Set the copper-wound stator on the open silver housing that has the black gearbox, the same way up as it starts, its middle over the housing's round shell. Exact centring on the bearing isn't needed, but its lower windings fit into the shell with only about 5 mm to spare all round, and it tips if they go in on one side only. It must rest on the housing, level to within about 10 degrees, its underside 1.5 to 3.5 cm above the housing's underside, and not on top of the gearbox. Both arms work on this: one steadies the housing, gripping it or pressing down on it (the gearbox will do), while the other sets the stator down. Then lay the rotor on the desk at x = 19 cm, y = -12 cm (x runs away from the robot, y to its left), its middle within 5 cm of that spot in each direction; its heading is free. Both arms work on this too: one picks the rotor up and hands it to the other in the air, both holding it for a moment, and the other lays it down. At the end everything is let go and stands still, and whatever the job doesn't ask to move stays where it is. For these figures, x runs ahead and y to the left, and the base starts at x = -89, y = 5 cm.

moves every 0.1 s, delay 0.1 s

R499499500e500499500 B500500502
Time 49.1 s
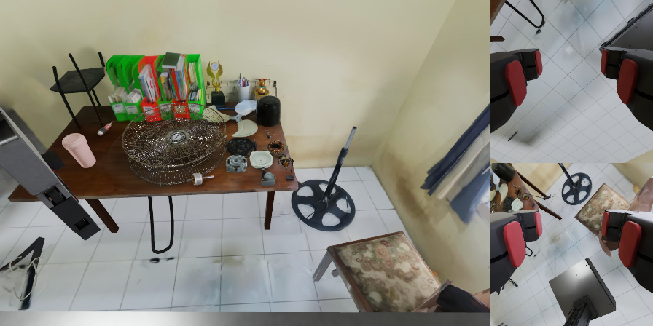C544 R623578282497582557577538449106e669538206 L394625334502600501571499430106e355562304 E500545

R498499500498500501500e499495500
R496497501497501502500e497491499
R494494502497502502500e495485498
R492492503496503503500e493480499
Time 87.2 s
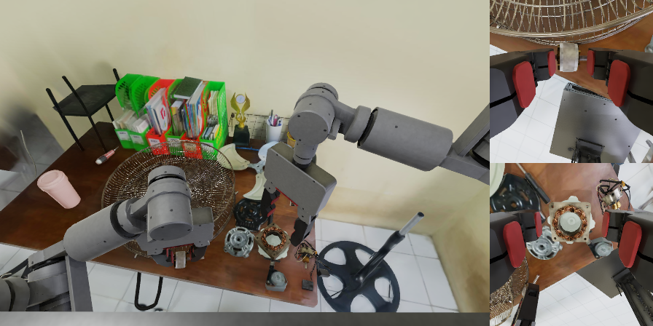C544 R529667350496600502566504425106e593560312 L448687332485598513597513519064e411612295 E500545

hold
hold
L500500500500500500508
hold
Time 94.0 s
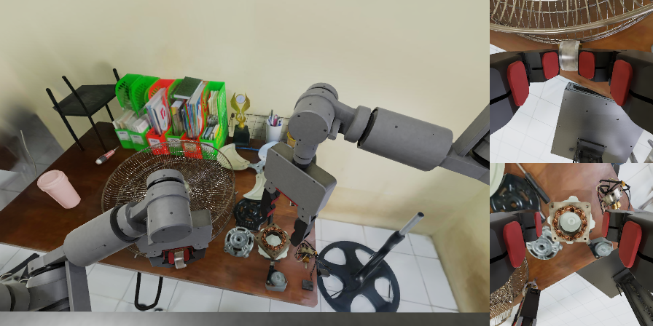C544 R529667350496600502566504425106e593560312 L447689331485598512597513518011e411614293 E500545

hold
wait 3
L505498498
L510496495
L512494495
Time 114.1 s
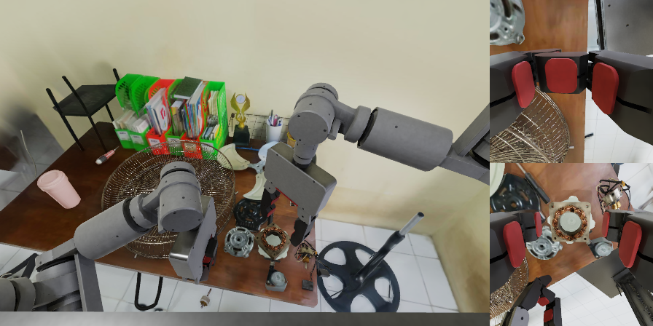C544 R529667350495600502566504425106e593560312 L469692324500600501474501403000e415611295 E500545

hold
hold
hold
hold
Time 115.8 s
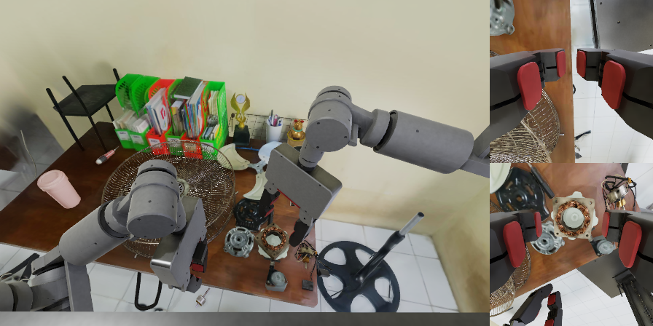C544 R528666349490599505568511427106e600560312 L463685317500600501475501403043e412613293 E500545

R497497500502498503500 L489498491499495501500e491500502
R498498499502498503500 L490497491500495500506e488499503
R498498499502499503500 L490497492500496500500
R497497500502499504500 L490501493499493501508
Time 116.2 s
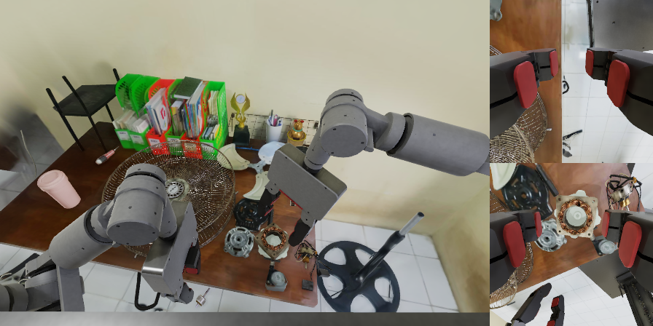C544 R527665349485599508569516429106e606561312 L459684312499600499482499402052e409615293 E500545

R496497500503498504500 L489504492499490502516
R496496499503497505500 L489504492499489502500
R498497500502498504500 L492503495500492501500e490500502
R498497500502499503500 L492504495500492500515e487499503
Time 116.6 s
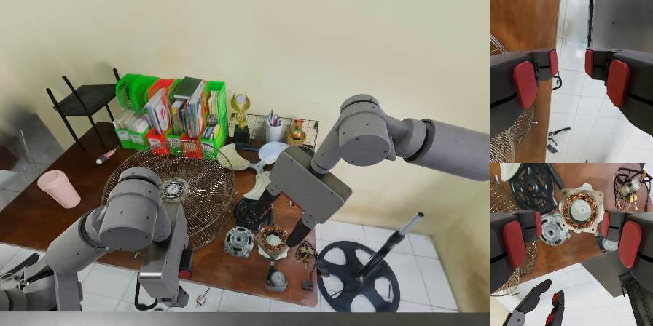C544 R525664348478597510570523432106e613562311 L454685309497600498496498400062e408617291 E500545

R496497499503498504500 L489506493499491501508
R496497499503498504500 L490506493499490501500
R498497500502499503500 L492505494499492501506
R497497500502498504500 L491505494499492501512
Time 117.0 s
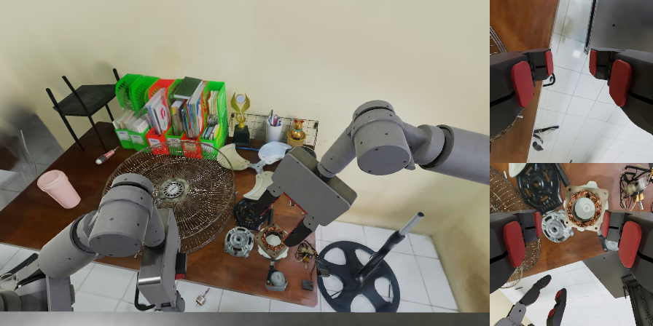C544 R523662347473595513570529435106e618563310 L451687307497600497509497400074e404618290 E500545

R496497500503498505500 L489505493499490501505
R497496500503498504500 L489506493499489501500e490503498
R497497500502498503500 L491505494499491501500e490501500
R497497499502498504500 L491505494500492501512
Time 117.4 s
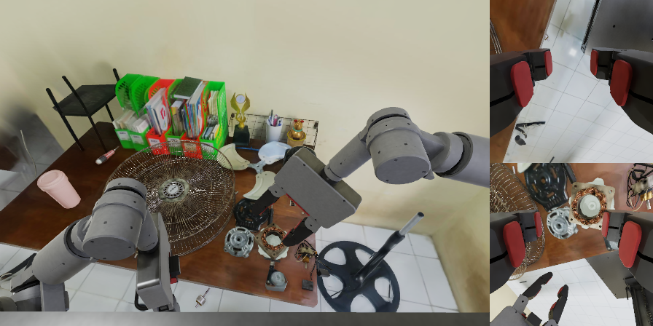C544 R522661347467593516570536438106e624564308 L445689304495600495524496403079e402620288 E500545

R496497499503498504500 L490505493500490501506
R497497500503498504500 L489506493499489502500
R497497500502498504500 L491505494499492501506
R497497500502498504500 L491505494499492501510e491502497
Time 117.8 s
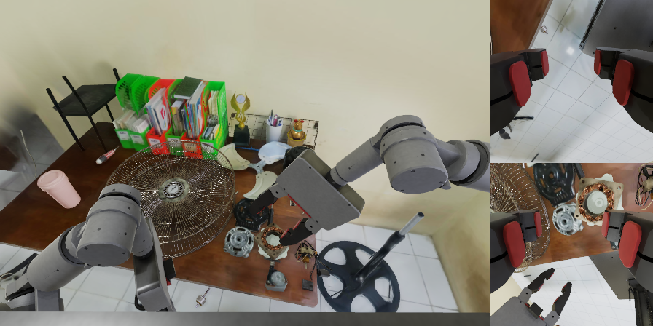C544 R520659347460590518570542442106e629566306 L442691302495600494536496407088e399622285 E500545

R497497499503498504500 L490506493499490501505e490502497
R496496499503498504500 L490506493499490501500
R497497500502498504500 L491505494499492501500
R497497500502498504500 L491505495500491501512
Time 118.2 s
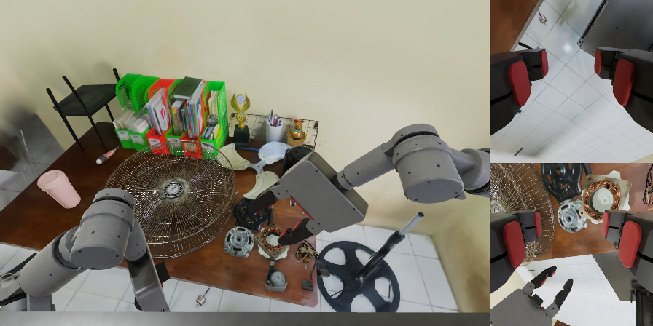C544 R518658346455587520569548446106e634568303 L438693299494599492549495413092e396624283 E500545

R497497499503498504500e513498493 L491506494500489501507
R496496499503498504500e513497493 L490507494499489501500e490502495
R497497499502498504500 L492506495499492501505e489500499
R497498500502498504500 L493507495499493501509
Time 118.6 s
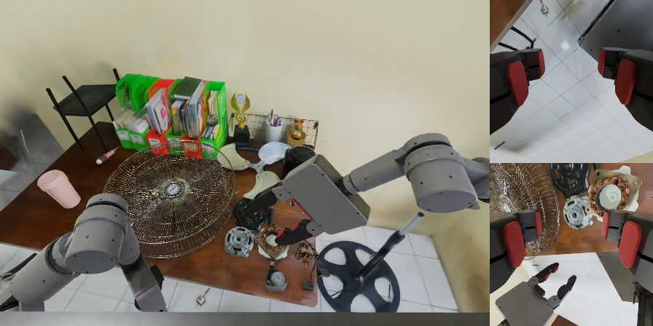C544 R516656346448583522567555450106e639568301 L434696297494599490562496421102e393626280 E500545

R497497500502498504500 L492509495499492501505
R497496499503498504500 L491509495499491501500
R497497499503499503500e509497494 L491509495500491501500
R497498500502499503500e507494496 L492510496500495501500
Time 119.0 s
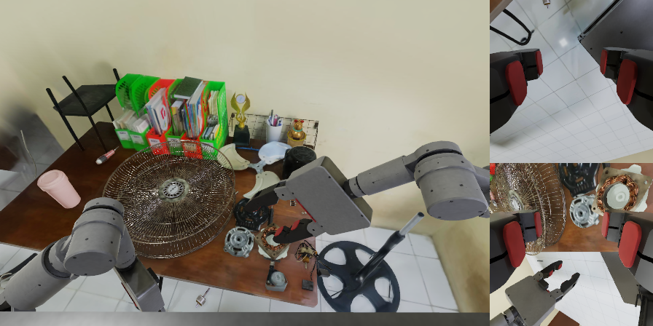C544 R515655346443579523565561454106e643570298 L430700295494599488571496430106e389627277 E500545

R498498500501499502500 L492511497500498500500e486501494
R499498500501499502500 L492512497501498500500e485501493
R498498500501499502500 L493512497
R498498500502499502500 L493512496
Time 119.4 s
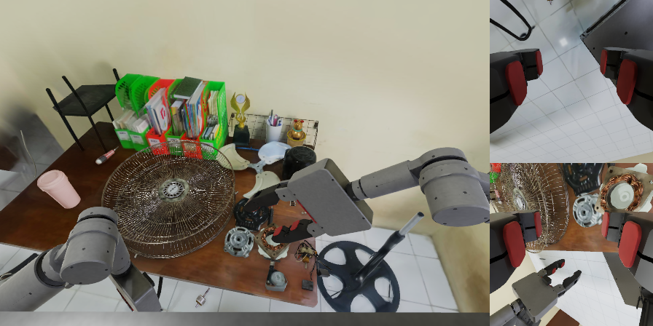C544 R514654346440577524564564456106e646569296 L427704294494599489574497433106e384628273 E500545

R498499499502499502500 L493512497501498500500
R499498500501499502500e505493498 L492512497
R498498500501499502500e504491498 L493511497501498500500
R498498500501499502500 L494511497e499507484
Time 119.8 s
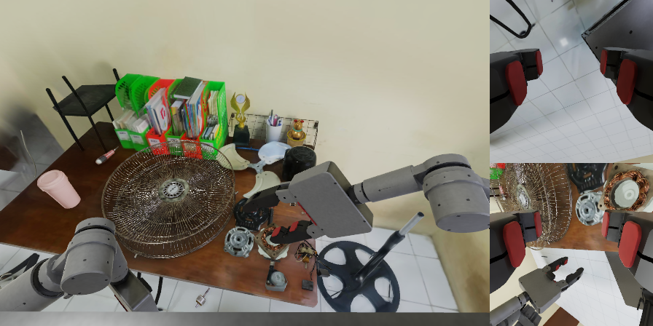C544 R513654345437574524563566459106e648569295 L424709292494599489576498435106e381630269 E500545

R498498500501499502500 L494512498e499507483
R498498499501499502500 L492513498501498500500
R498498499502499502500 L494513498
R499499500502499502500 L494513497500498500500
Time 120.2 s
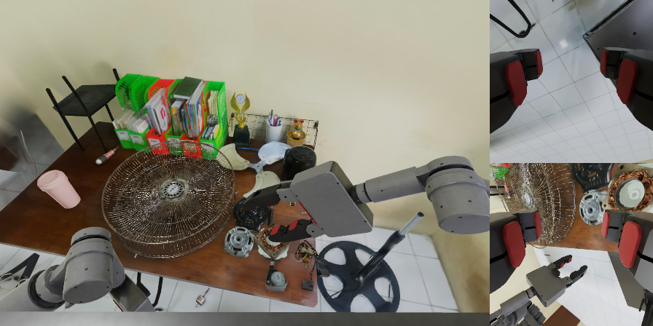C544 R512652345435572525561569461106e649568294 L422714292495599491577498436106e379632263 E500545

R498499500501499502500e503493498 L494513498
R498499499501499502500e503491499 L494513498501499501500e501505485
R499498500501499502500 L494512498e503506483
R498498500501499502500 L494512498500498500500
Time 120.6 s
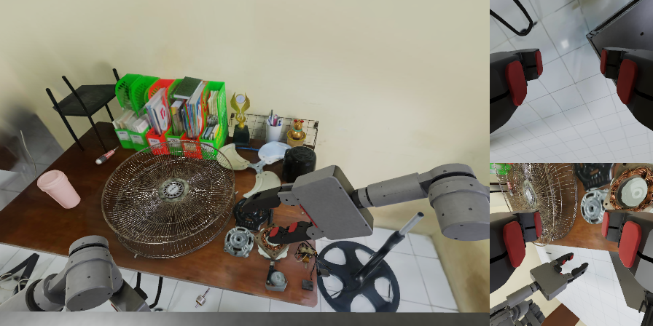C544 R512653344433570525560571463106e651567293 L419720291494599491578499438106e377633258 E500545

R498498500502499502500 L494513497
R498498500502498502500 L496513498501498500500
R499498500e502495499 L494513498
R498498499501499502500e502494499 L494512498501499500500
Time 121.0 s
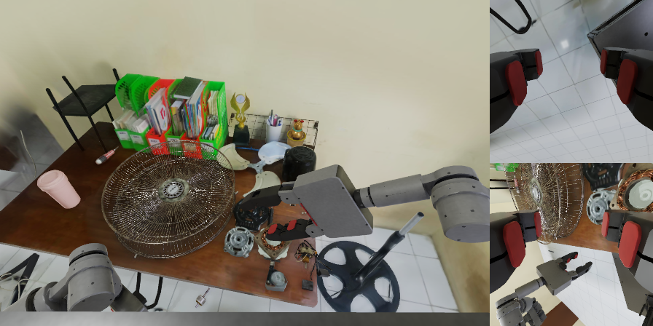C544 R511651345430567526558574467106e652567291 L417725290495600492580499440106e376633254 E500545

R497498499501499503500 L494512498501498500500e500503486
R497498499501499502500 L494513498e501503487
R498498500501499502500 L494513498500498500500
R499498500502499502500 L495513499
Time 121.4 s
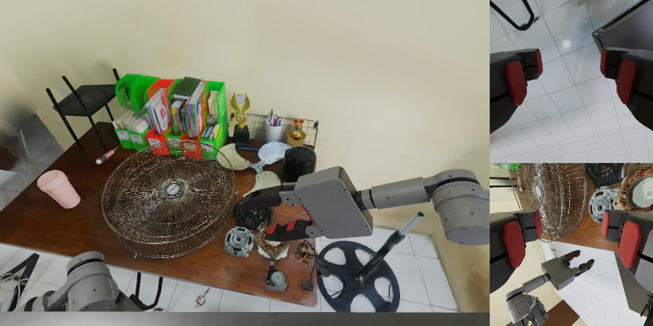C544 R510650345428564526556576469106e653566291 L414730289495600493582500442106e374634249 E500545

R499499499502499502500 L496513499501499500500
R499499500e501493500 L495513499501498500500
R498498500501499502500e500491501 L495513499
R498499499 L496513499500499501500
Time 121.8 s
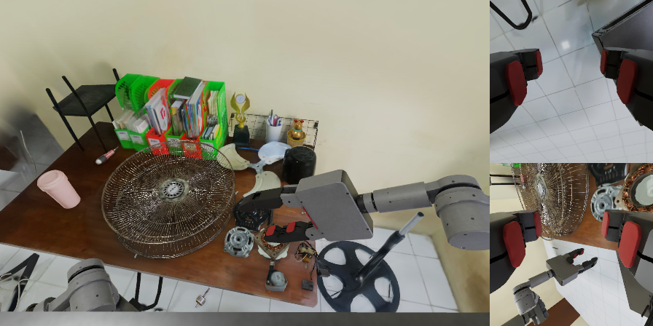C544 R510651344426562525555578470106e654566290 L413736289495600493583500444106e373634246 E500545

R498498500501499502500 L496513499501498501500
R498498500501499503500 L496513500
R498498499501499502500 L496513499
R498499499501499502500 L496514500501499500500
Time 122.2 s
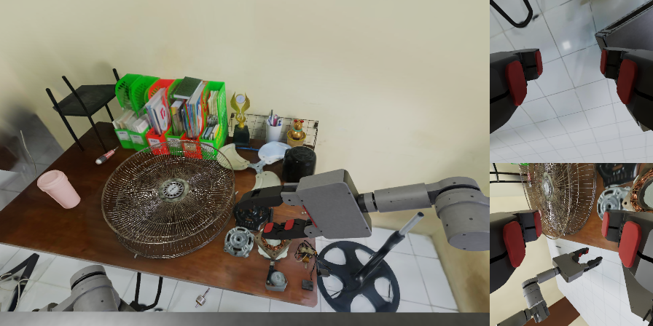C544 R508648345423558526552581474106e655566289 L411742289495600494584501446106e372634244 E500545

R498499499502499502500 L497514501
R498499499501499502500e500494501 L497514500
R498498500501499502500e499491502 L498513500501500499500
R498497501502499502500 L498513501
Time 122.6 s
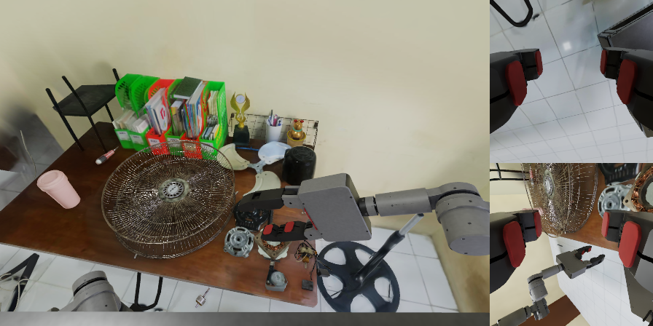C544 R508649344421556525551582475106e655565289 L410748289495600495584502446106e371634242 E500545

R498498499502499502500 L497514501
R498498499501499502500 L498514501501500500500
R498499500501499502500e498494502 L499513501
R498499499501499502500 L499513501501500499500
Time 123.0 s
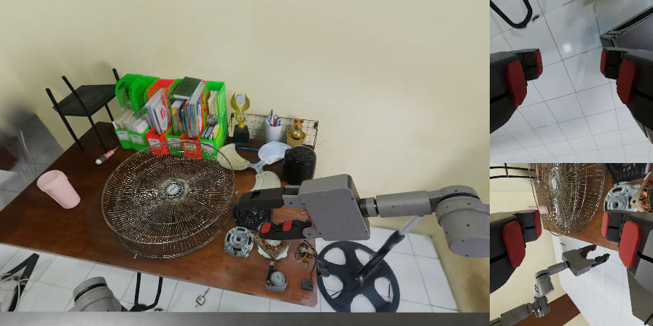C544 R507648344419553525548585478106e655564289 L409753289495600496584502446106e371633241 E500545

R498498499501499502500 L499514502
R498498499501499502500 L500514502502500500500
R498498500501499502500 L499513502
R498498500501499502500 L499514502
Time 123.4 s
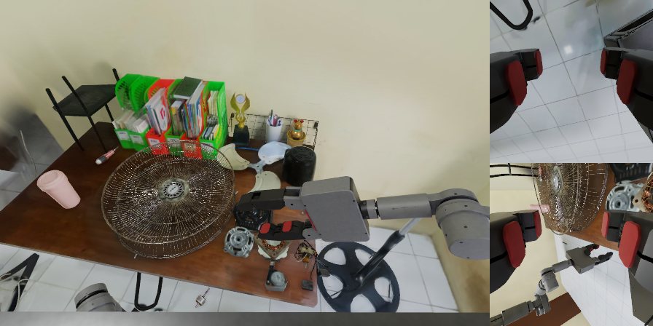C544 R506647343417550525546586480106e654562290 L407759290495600499584503446106e370633240 E500545

R498498499501498502500 L500514503501500499500
R498498499501498502500 L500513502
R497497500502499502500e493489506 L499513502
R497497500502499502500e493492506 L499514502501500500500
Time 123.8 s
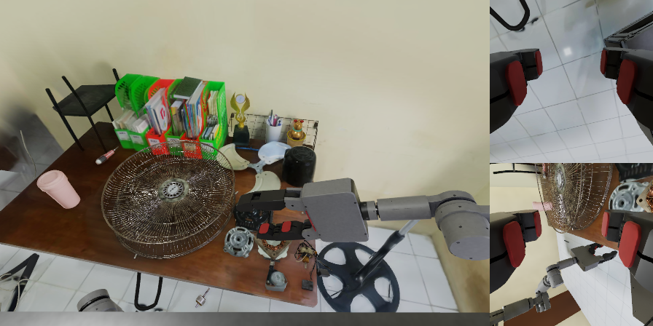C544 R506647343415548524545588483106e651555293 L408766290497600499584502446106e371634239 E500545

R498498500501499502500 L501514503
R497497500501499503500 L500514502502501500500
R498498499501498502500e499503502 L500513502
R498498499501499502500e500504501 L499513503
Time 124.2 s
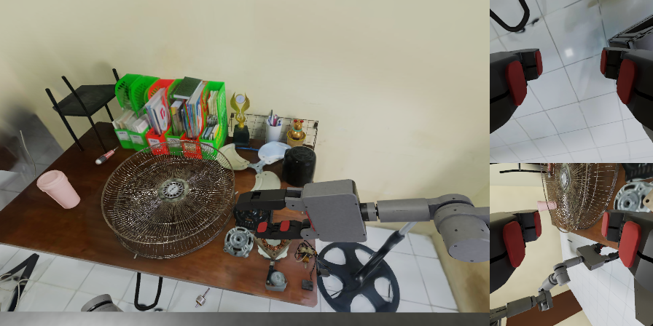C544 R505646343413544524541590484106e648552295 L407771291496600501584504446106e372634239 E500545

R498499499502499502500 L500514503501500499500
R498498500501499502500 L500514501
R498498499501499502500 L500513502
R498499499 L500507502
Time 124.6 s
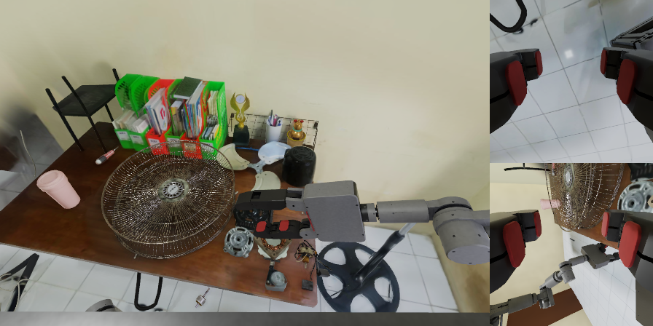C544 R504645343412541524539591487106e648553296 L407778291497600502584504446106e374635240 E500545

R499499499 L500506502501500500500
R499499499501499501500 L500509502
R499499500 L500510501501500499500
R498498500501499502500 L500509501
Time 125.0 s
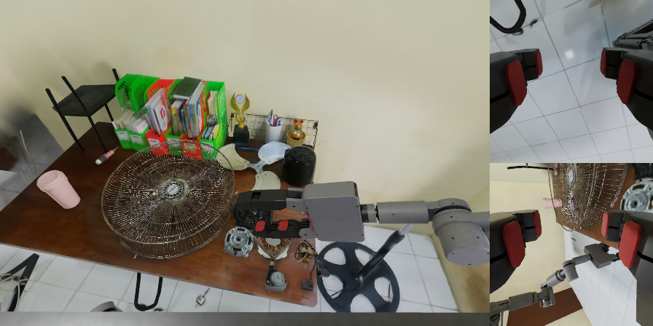C544 R503644343411539523538592489106e647553296 L407781292497600503584504445106e375635241 E500545

R499499500 L499507501
R498499499 L500507501
R499499500501499501500 L500506502501500500500
R500500500 L500505501e504501497
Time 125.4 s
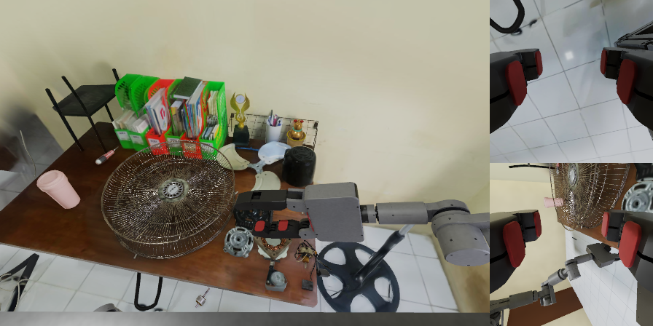C544 R503644343410538523536593490106e647554297 L406784292498600504584504446106e376635241 E500545

L500505500
R499500499 L500505501
R499500499500500501500 L500504501
L500504501
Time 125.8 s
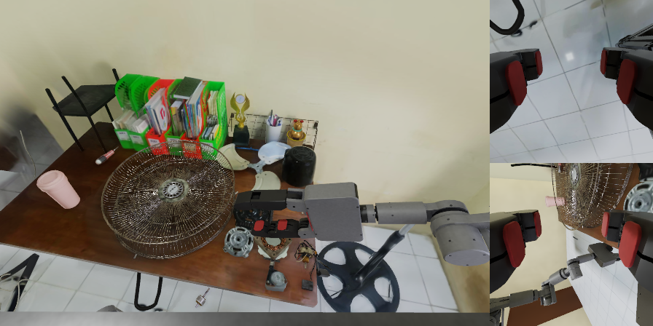C544 R503644343410537522536593490106e646554297 L406786293498600504584504446106e378636241 E500545

R499499500 L500503501
R499499500501499501500 L500503501501500500500
L500503501
L500502500
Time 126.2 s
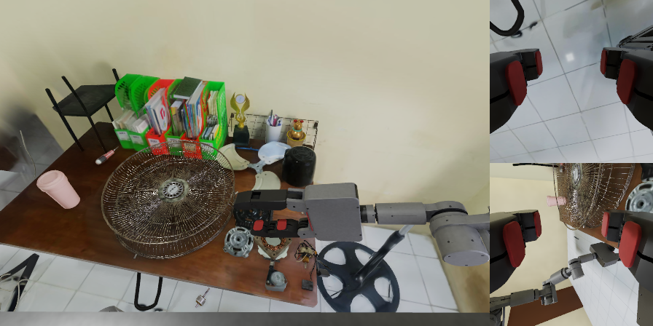C544 R502643343409536522535593491106e646554298 L406788294498600505584505445106e378636241 E500545

L500502500
R499500499 L500502500
R499499500 L500503500
L501503501
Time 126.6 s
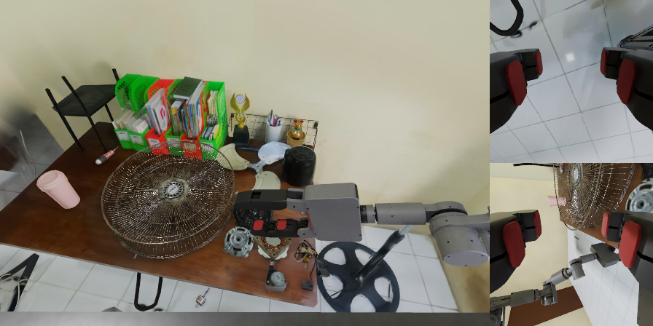C544 R502643343409535522534593491106e646555298 L406789293498600505584505445106e379636242 E500545

R500500500501500501500 L501502501
L500502501
R499499499 L499502500
L500502500
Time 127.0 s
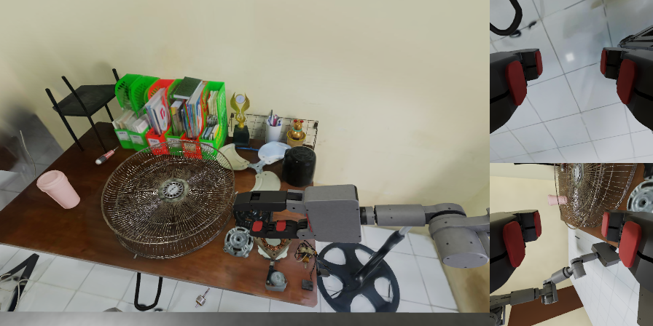C544 R502644342409535522534594492106e646555298 L406790293498600505584505445106e379636242 E500545

L500502501501500499500
hold
hold
hold
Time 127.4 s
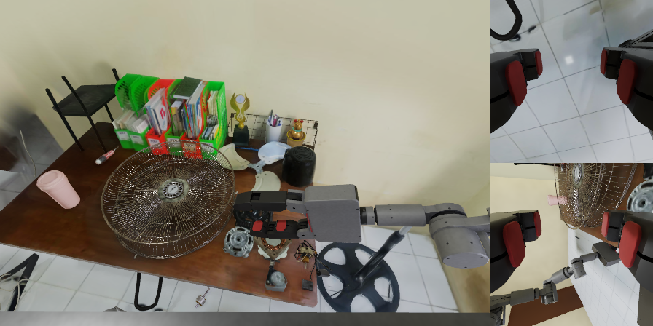C544 R502644342409535522534594492106e646555298 L408790295500600507584504446106e380636242 E500545

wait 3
L502505502
L503511504
L502513506502500500500
L504512507
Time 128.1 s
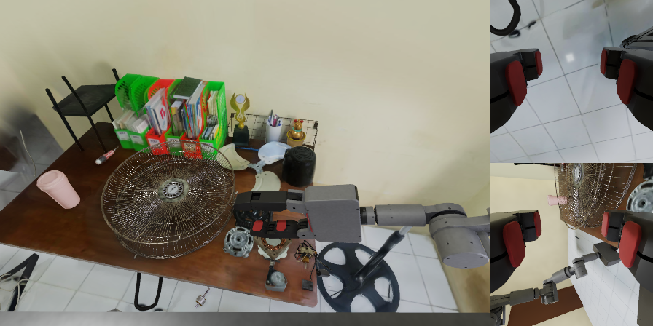C544 R502644342409535522534594492106e646555298 L406794294498600506584505446106e381636244 E500545

L504512507
L504512507501500499500
L503511507
L504512506502500499500
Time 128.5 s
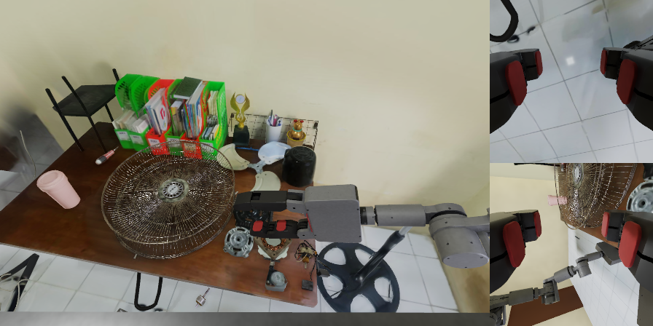C544 R502644342409535522534594492106e646555298 L408799297499600508584505446106e386637248 E500545

L504512507
L504512507
L505511507502500499500
L505511508
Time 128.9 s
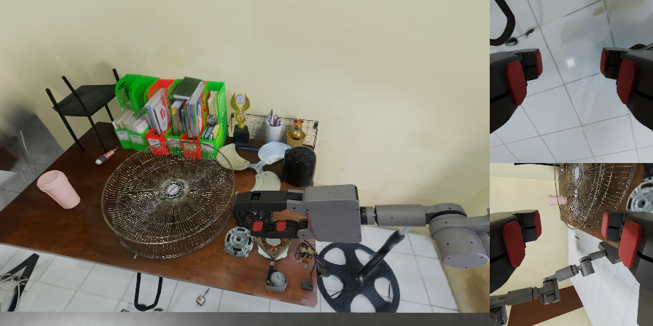C544 R502644342409535522534594492106e646555298 L409804299500600510584505446106e392636254 E500545

L504512507
L505509508502500499500
L505502507e507495517
L502501502
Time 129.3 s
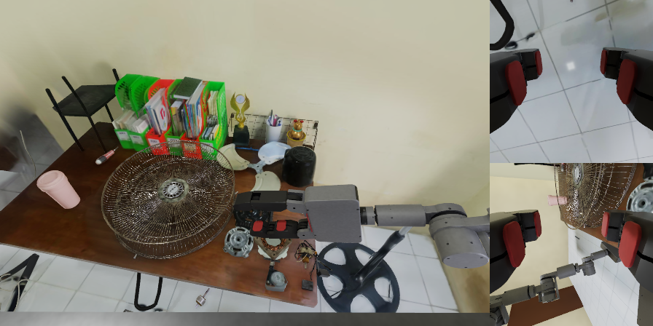C544 R502644342409535522534594492106e646555298 L410808302501599513585506447106e400634264 E500545

hold
hold
hold
hold
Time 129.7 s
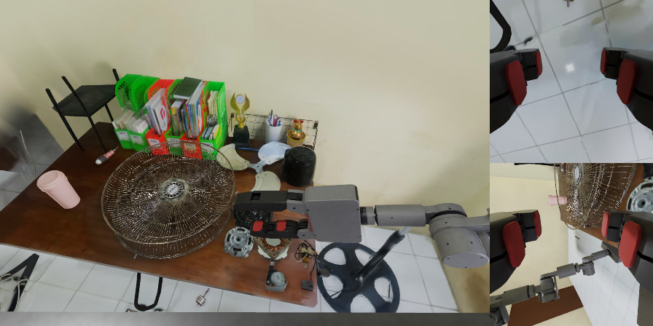C544 R502644342409535522534594492106e646555298 L412808302502599513584505446106e402633265 E500545

hold
hold
hold
hold
